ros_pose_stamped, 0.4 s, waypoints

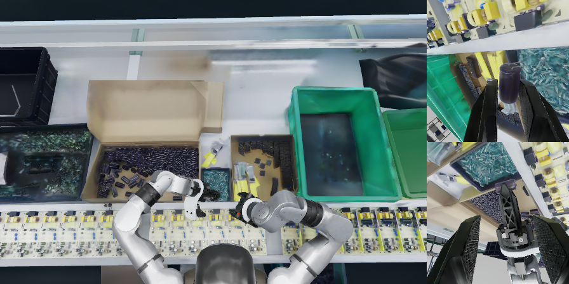R 223 -40 210, 36 40 -84, -84 53 -11, 45. L 259 21 117, -4 -63 -77, 32 73 -61, 17. Camera 78 21 1006, 39 0 -92, -1 -100 -1
right_pose: {position: {x: 0.2226, y: -0.0402, z: 0.2096}, orientation: {x: -0.476, y: 0.834, z: 0.088, w: 0.265}}
right_gripper: {position: 0.0453}
left_pose: {position: {x: 0.2589, y: 0.0206, z: 0.1171}, orientation: {x: 0.159, y: 0.928, z: -0.334, w: 0.036}}
left_gripper: {position: 0.0170}

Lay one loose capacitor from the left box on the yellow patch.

right_pose: {position: {x: 0.2109, y: -0.0286, z: 0.1885}, orientation: {x: -0.522, y: 0.811, z: 0.049, w: 0.261}}
right_gripper: {position: 0.0462}
left_pose: {position: {x: 0.2448, y: 0.0052, z: 0.1309}, orientation: {x: 0.222, y: 0.892, z: -0.393, w: 0.022}}
left_gripper: {position: 0.0119}
